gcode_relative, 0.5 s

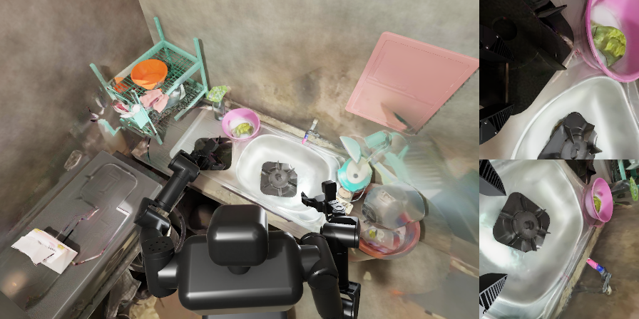R 359 -332 271, 76 22 -61, 26 -97 -2, 94. L 591 88 145, 36 -51 -78, -81 -58 1, 56. Camera -116 -14 1444, 48 0 -88, -4 -100 -2

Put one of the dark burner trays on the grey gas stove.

T2 G91 G1 X-25.0 Y30.6 Z48.7 A-0.1 B0.0 C-0.1 S15.4
